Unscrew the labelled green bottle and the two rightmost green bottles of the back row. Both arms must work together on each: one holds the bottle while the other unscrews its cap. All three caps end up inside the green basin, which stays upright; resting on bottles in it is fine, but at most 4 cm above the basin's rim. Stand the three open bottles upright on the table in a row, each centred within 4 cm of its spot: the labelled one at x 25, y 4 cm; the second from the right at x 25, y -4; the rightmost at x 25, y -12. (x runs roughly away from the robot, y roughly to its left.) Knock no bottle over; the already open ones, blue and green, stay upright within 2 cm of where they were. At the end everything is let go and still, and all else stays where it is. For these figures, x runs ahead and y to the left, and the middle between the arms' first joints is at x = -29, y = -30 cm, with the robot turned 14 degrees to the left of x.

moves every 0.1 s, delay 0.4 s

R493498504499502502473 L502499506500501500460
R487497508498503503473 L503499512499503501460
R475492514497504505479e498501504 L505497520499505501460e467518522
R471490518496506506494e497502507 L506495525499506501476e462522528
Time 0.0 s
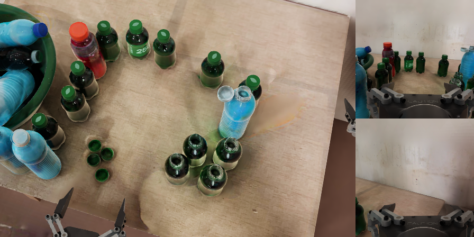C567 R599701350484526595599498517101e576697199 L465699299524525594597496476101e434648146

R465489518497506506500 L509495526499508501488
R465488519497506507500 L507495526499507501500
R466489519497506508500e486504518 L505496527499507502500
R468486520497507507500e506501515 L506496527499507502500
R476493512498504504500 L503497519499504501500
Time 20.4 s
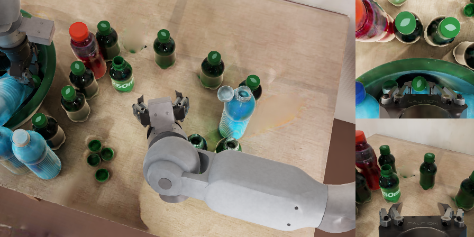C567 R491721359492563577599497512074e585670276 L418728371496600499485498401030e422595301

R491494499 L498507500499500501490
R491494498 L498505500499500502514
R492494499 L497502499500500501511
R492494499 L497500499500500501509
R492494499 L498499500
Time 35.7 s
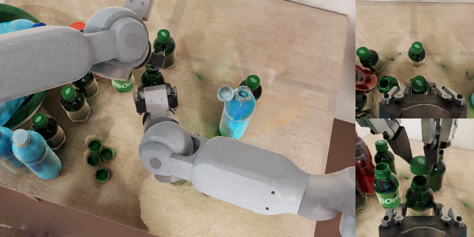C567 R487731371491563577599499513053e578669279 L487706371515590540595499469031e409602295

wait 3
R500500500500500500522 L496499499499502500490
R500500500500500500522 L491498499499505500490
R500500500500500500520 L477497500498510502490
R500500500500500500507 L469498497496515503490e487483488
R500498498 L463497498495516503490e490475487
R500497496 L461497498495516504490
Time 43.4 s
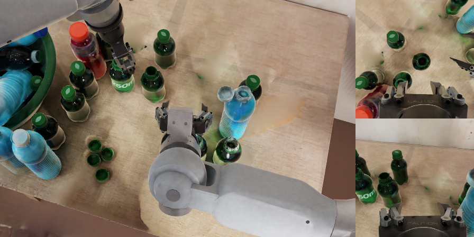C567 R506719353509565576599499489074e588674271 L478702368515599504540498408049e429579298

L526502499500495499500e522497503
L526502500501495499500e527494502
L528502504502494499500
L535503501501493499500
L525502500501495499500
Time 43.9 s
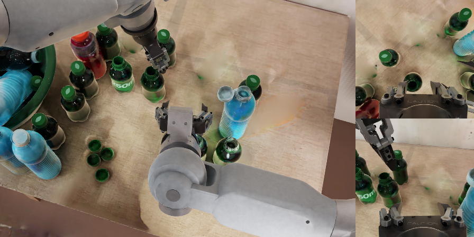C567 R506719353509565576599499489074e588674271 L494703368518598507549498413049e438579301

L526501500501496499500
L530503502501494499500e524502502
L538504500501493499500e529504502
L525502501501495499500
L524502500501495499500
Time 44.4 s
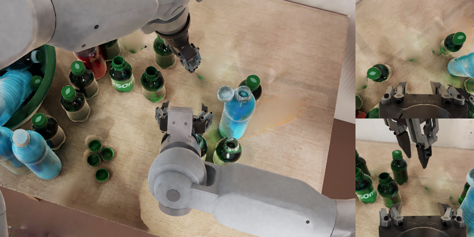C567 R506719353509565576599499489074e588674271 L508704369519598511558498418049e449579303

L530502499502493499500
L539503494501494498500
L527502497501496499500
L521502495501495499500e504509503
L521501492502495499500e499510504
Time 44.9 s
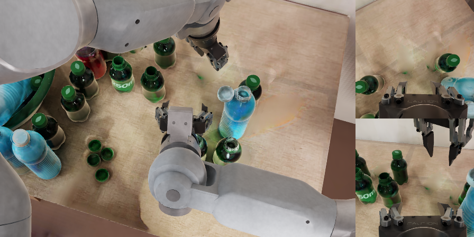C567 R506719353509565576599499489074e588674271 L522705370520597515567498426049e459581304

L522502487500496498500
L517502490500496499500
L514502493501497499500
L512501493e494513505
L507501493500498500500e489515506
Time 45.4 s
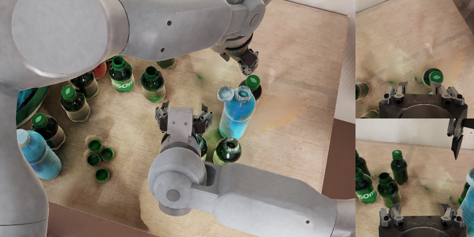C567 R506719353509565576599499489074e588674271 L536706368520596520573499432049e464585305

L506501493
L506500493
L505501493500499500500
L506501493500498500500e492512504
L505501494e490515505
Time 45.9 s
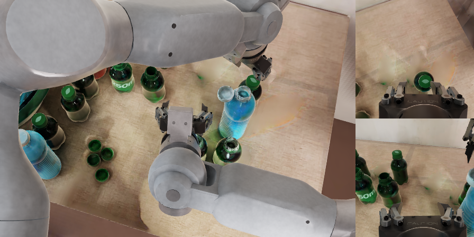C567 R506719353509565576599499489074e588674271 L542707365520596522576499435049e463589307

L502501496
hold
hold
hold
hold
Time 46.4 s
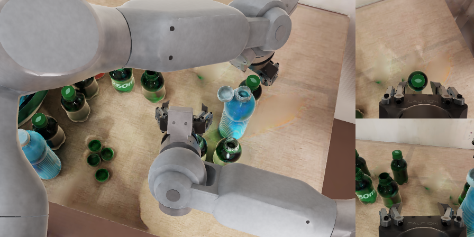C567 R506719353509565576599499489074e588674271 L544707362520596522578498437049e462593308

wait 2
L500505501
L501510502
L501512502
L502510502e497514503
L501509502e496514503
L502508501
L501505503
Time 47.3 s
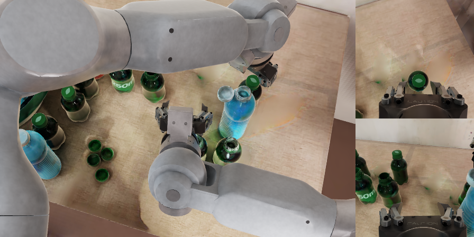C567 R506719353509565576599499489074e588674271 L544709363520596522578498437049e461594308

L502505502
L502506501
L501505500500500499460
L501503500500500499460
L500501500500500500460
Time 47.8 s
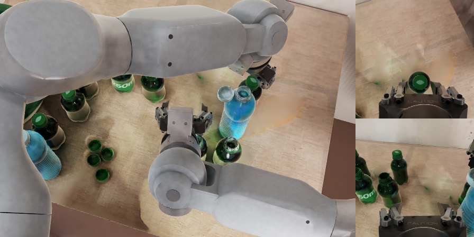C567 R506719353509565576599499489074e588674271 L544713364519596522578499437049e461599309

L500501500500500500470
L500501500500500500470
L500501500500500500470
L499498501500502500490
L499494501500505500490
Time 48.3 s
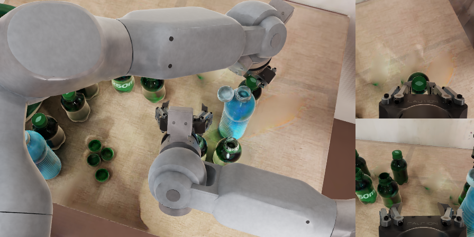C567 R506719353509565576599499489074e588674271 L545714364520595522578498437031e461600309

L495491506500510500490
L492490512501515500490
L487493517502517501490
L487496517501517501490
L486497514500517501490
L485495513501518500490
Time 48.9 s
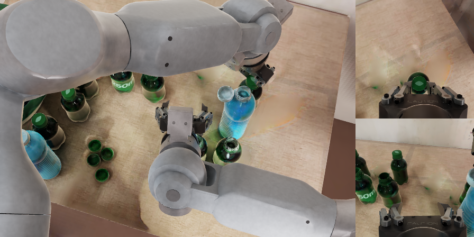C567 R506719353509565576599499489074e588674271 L544712364524595519570497428031e461596309

L483496509501517499490
L478497507501517500490
L477497502501518500490
L477497500500517500490
L475498497500517500490e482500501
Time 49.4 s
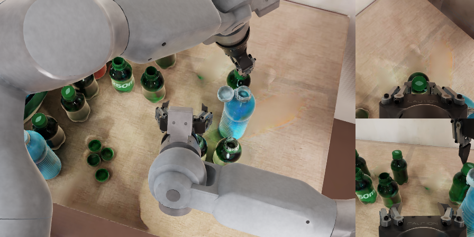C567 R506719353509565576599499489074e588674271 L538711369528595510542498409031e463590307

L475499497500518500490e479502502
L478499495500518499490
L480500495500518499490
L478500495500518500490e483506501
L478500498500517500490e481509502
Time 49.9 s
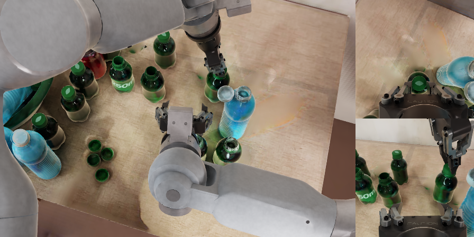C567 R506719353509565576599499489074e588674271 L525710368529596502510498401031e457589307

R500502502 L484500497500517499490
R501504504 L485501497500518499490
R502509509e497505496 L485503498500516500490e491511502
R503512512e496505496 L484506500500513500490e489514502
R504516512 L494506500500508499490
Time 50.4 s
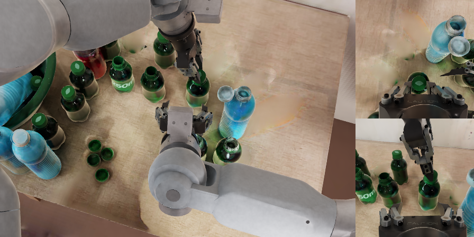C567 R505719353509565576599499489074e588674271 L515711364528596491477498403031e449591307

R504516514 L498506501500504500490
R504515514 L501503501
R503512512 Le493507501
R503509510 Le491508501
R502505506
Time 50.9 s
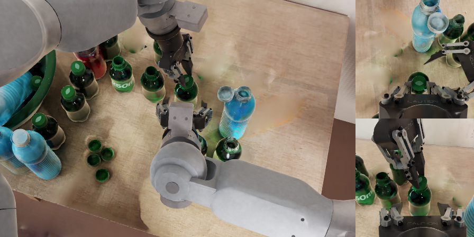C567 R506724357509565576599500489074e587675270 L508714363526595485455498411031e446595308

R502505505
R501505505
R502506506
R502505506 Le493505500
R501504506 Le492506500
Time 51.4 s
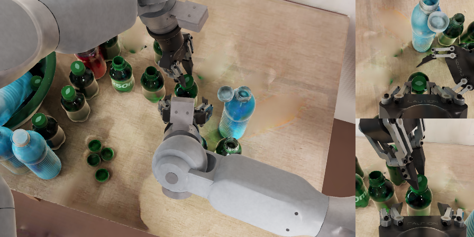C567 R506728362509565575599499489074e585675271 L508714363525596485454498411031e444598308

R501504505
R501502503500500500460
R501502502500500500460
R500501501500500500460
R502501501500500499460
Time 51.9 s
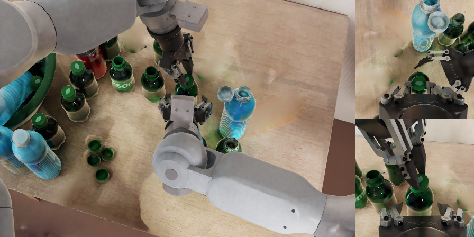C567 R507731364509565575599499489074e585675271 L509714363525596485454498411031e443599308

R502501501500500499460
R502501501500500499460
R502501501
R502501501
R502501501
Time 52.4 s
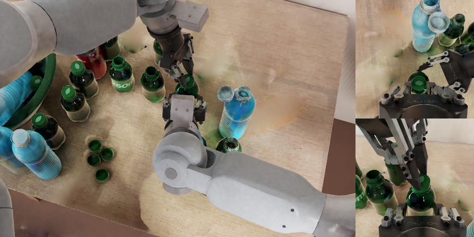C567 R506731364509565575599500489053e584675271 L509714363526595485454498411031e443600308

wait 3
L500501499500496500490
L500501499500493500490
L499501499500487500490
L499501499500482500490
L499500499500480500490e478504497
L499500498500481500490e478506496
L500500498500481499490
L500500498500480500490
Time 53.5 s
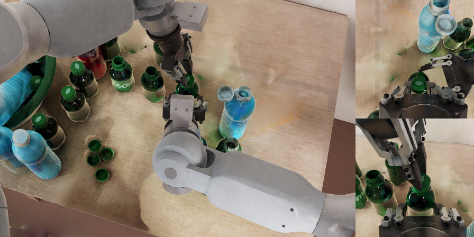C567 R507731365509565576599499489053e584675271 L509714363528595489468498405031e440599308

L499500498499480500490
L499500498499480500490
L499500498500480500490e494495497
L500500498500480500490e498490498
L499500498500481500490
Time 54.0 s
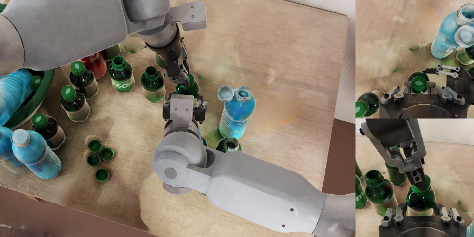C567 R507731365509565576599499489053e584675271 L509714364530595500504499400031e431600306

L499499498500481500490
L499498498499481501490e512479499
L499498498499481501490e511482499
L499497499500481501490
L499496498500481500490
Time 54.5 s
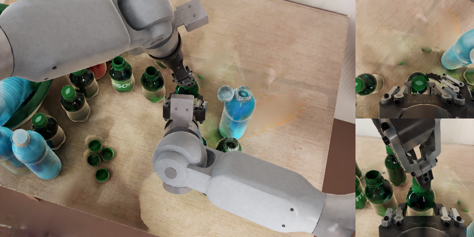C567 R507731365509565576599499489053e584675271 L509714364529595511540498409031e429598304

L499495498500481500490
L500494499500480500490e512484499
L500494499500480500490e517480499
L499494500500481501490
L500489500500484500490
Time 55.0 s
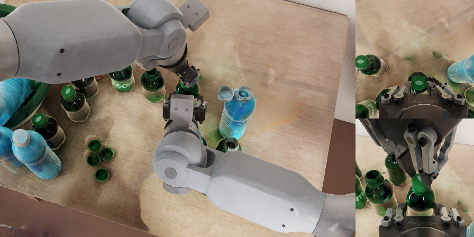C567 R507731365509565576599499489053e584675271 L508714364522595520570498429031e432593304

L500484500500488501490
L501483500500494500490
L504481503e493497498
L502487503e492501499
L502493503
